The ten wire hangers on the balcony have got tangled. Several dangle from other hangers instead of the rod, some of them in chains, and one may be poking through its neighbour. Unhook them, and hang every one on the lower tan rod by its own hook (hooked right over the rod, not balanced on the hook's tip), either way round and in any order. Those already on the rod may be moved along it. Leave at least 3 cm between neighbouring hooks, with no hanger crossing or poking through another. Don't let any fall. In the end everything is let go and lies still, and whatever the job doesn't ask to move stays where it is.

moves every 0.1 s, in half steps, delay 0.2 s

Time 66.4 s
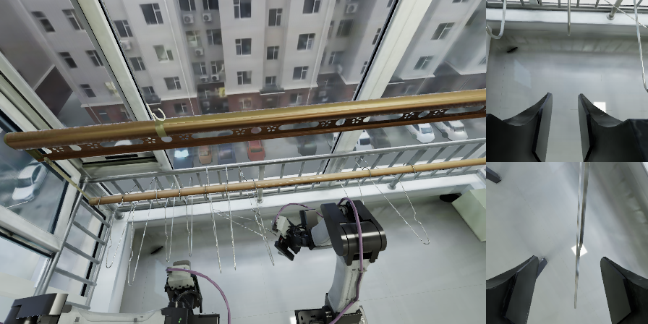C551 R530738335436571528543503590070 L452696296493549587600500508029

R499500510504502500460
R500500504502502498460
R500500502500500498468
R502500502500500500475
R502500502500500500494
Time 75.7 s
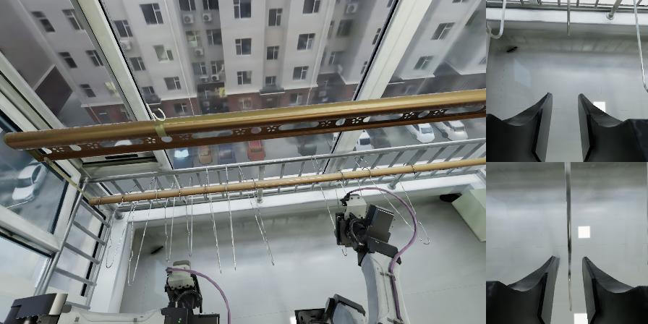C551 R579692330496571570600499507029 L452696295493549587600500508029

R503454456
R501440442
R500430434
R492432429496492504500
R484442429494488506500
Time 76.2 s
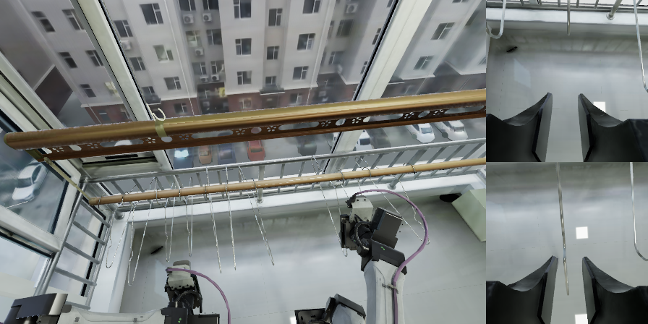C551 R581684324501569572600496503029 L452696295493549587600500508029

R478450433494486508500
R471470450494486508500
R470486468494486508500
R471496480496486508500
R477494487498488506500
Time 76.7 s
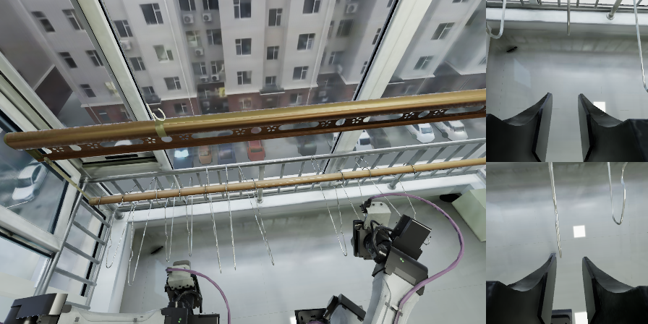C551 R582675315501570571600496502029 L452696295493549587600500508029

R480492493500490506500
R482490495502492504500
R486490497502494504500
R492492498
R496496498
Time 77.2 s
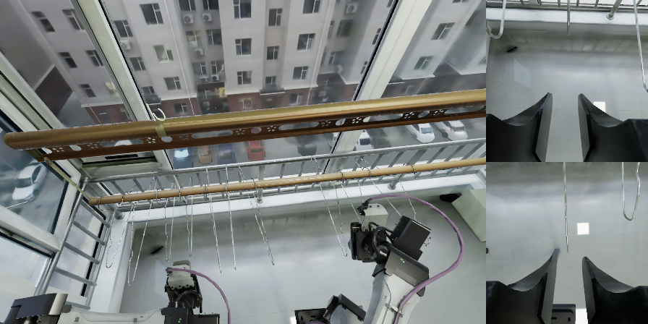C551 R580675314496571570600499506029 L452696295493549587600500508029

hold
hold
hold
hold
hold
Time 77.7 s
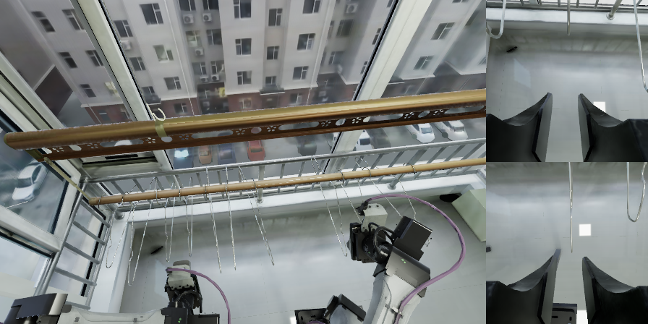C551 R579675313495571570600500508029 L452696295493549587600500508029

hold
hold
hold
hold
hold
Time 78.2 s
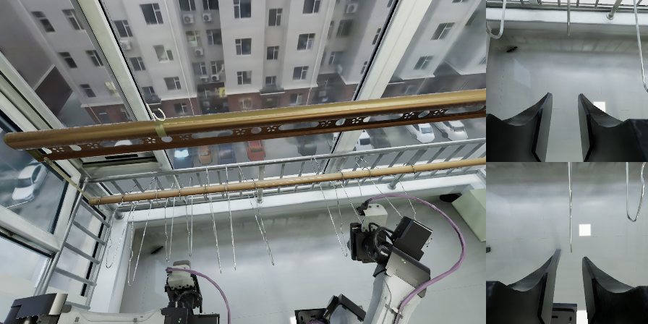C551 R579675313495571570600500508029 L452696295493549587600500508029

hold
hold
hold
hold
hold
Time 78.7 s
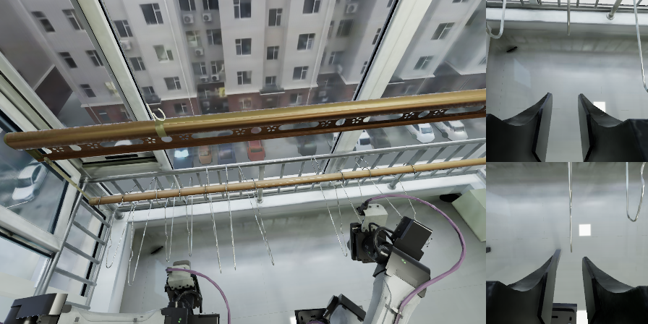C551 R579675313495571570600500508029 L452696295493549587600500508029

done
